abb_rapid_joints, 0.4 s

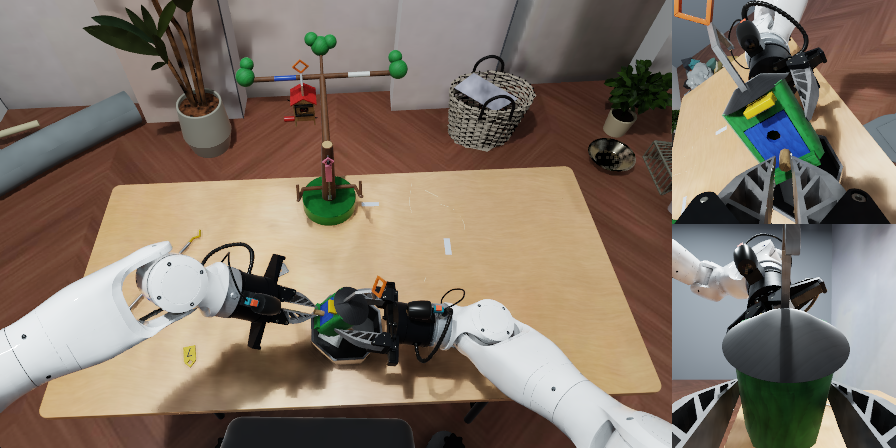R joints -60 -46 29 -78 63 -31 63, 361 -15 192, 2 98 20, 100 -2 0, 56. L joints 25 -23 -9 -116 -25 3 -42, 362 37 203, 10 -77 -63, -86 25 -44, 8. Camera 5 -15 974, 57 1 -82, 1 -100 -1
T_ROB_R: MoveAbsJ [-60.4,-45.9,28.7,-78.4,63.4,-31.5,63.1], vmax, fine, tool0;
T_ROB_R: g_MoveTo 55.8;
T_ROB_L: MoveAbsJ [25.0,-23.2,-9.3,-115.7,-24.8,2.5,-42.0], vmax, fine, tool0;
T_ROB_L: g_MoveTo 8.3;

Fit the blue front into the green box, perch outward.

T_ROB_R: MoveAbsJ [-60.3,-46.0,28.8,-78.2,63.4,-31.5,63.3], vmax, fine, tool0;
T_ROB_R: g_MoveTo 15.5;
T_ROB_L: MoveAbsJ [25.1,-23.3,-9.2,-115.6,-24.6,2.4,-41.9], vmax, fine, tool0;
T_ROB_L: g_MoveTo 22.5;
